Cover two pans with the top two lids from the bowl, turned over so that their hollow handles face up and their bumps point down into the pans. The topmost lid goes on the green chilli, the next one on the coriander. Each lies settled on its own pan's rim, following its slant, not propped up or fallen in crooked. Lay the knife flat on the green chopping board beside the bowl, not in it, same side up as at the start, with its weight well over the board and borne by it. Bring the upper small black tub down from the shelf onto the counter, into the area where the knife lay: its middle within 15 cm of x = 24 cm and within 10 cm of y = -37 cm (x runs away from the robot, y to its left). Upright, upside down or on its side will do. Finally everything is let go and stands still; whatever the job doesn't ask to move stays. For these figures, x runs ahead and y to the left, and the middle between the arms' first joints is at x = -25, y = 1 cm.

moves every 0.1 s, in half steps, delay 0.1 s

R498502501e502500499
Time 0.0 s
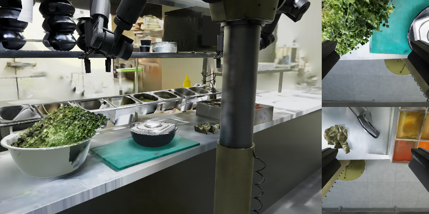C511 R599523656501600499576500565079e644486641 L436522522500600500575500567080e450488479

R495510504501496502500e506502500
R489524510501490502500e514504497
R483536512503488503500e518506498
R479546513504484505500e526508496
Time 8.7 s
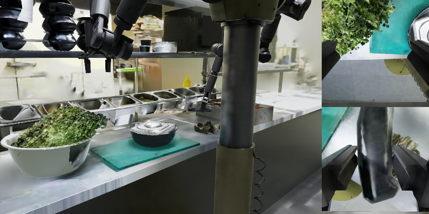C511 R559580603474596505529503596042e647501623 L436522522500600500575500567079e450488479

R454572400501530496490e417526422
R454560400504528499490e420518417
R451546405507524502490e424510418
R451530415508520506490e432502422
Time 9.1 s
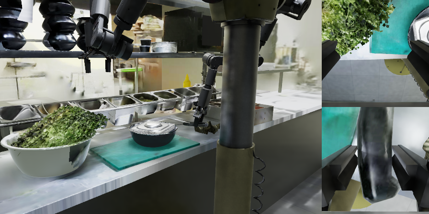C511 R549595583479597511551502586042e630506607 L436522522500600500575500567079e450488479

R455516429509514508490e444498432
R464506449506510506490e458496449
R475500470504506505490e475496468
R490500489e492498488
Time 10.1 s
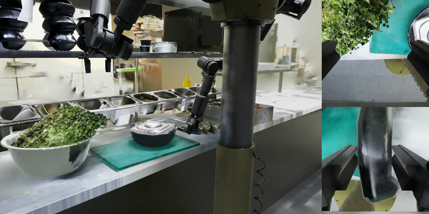C511 R540599569476595519561500579042e619506593 L436522522500600500575500567079e450488479

R487522487
R487522487
R485522488
R489516491
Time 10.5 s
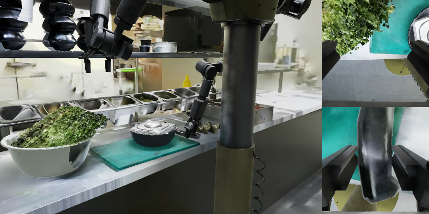C511 R538603567476595519561500579042e616506589 L436522522500600500575500567079e450488479

R493518492
R493524492
R494522494
R497508497500500500514
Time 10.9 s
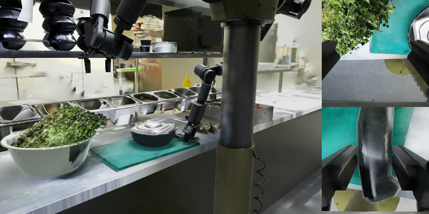C511 R537608566476595519561500579042e615506586 L436522522500600500575500567079e450488479

R500502500500500500513e506504492
R500500500500500500512e506504494
hold
hold
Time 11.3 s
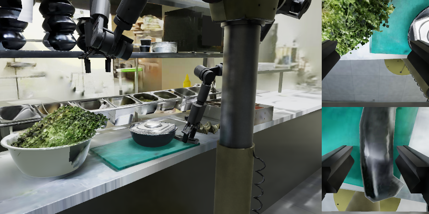C511 R536608565475595519561500580053e615506585 L436522522500600500575500567079e450488479

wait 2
R508456504
R516410509
R515398527500500500505
R515402539502500499505
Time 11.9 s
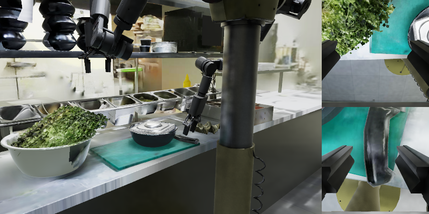C511 R537596566475595518560501580053e616506590 L436522522500600500575500567079e450488479

R508406548503502503508
R501410554506504504506
R487422563511508509507
R477430569515512514505
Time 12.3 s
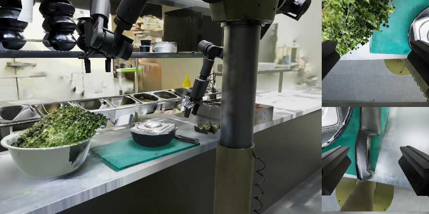C511 R538577576473594522562500578060e617503599 L436522522500600500575500567079e450488479

R469436576521514518506
R463440580526516521500
R461442578526518521506
R461440578524518521500
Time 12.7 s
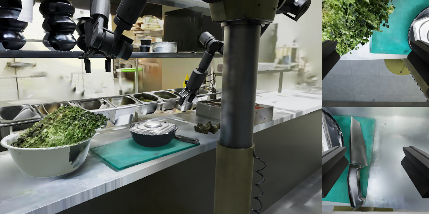C511 R532564593465585540571497570066e615501603 L436522522500600500575500567079e450488479

R461440578524516521506
R462440580526516521500
R461440578526518521506
R461440578523518520505
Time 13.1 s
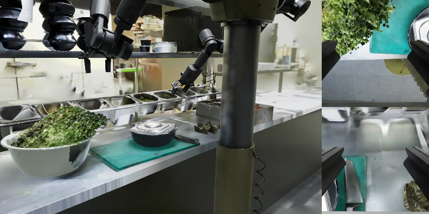C511 R523550612459567562581497558071e611498604 L436522522500600500575500567079e450488479

R461440578523518520506
R463440578524518521505
R479466543515510512500
R493490511
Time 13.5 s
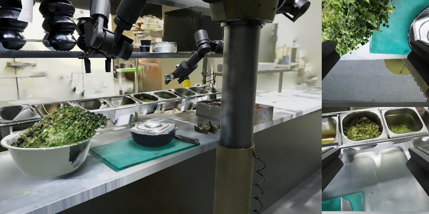C511 R517540626459553575588499548075e607495604 L436522522500600500575500567079e450488479

hold
hold
hold
R493456504
R485412507
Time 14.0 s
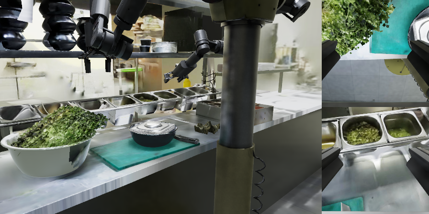C511 R516538626459552575588499548076e606494604 L436522522500600500575500567079e450488479

R482394508
R484396508
R482394510
R482394508
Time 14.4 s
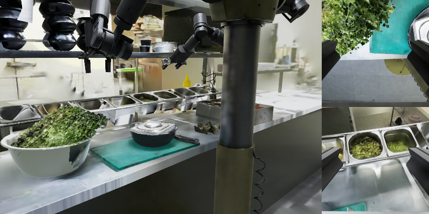C511 R512517628459552575588499548076e600486607 L436522522500600500575500567079e450488479

R477398508501496502500
R469402508498492501500
R459408510497486499500
R451410510498480501500
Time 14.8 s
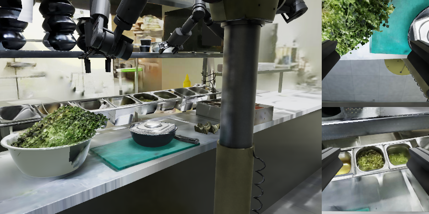C511 R506494630455552572584499554076e593474611 L436522522500600500575500567079e450488479

R439416512496476499500
R430422513496472499500e492436540
R428422512496470499500e497434541
R429422515497468497500
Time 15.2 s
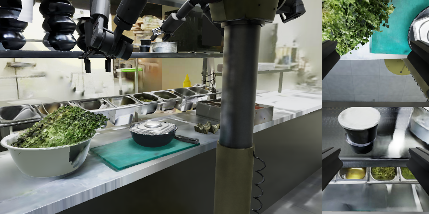C511 R493478631443554562573500568076e591464616 L436522522500600500575500567079e450488479

R458454508497482499500
R491486503
hold
hold
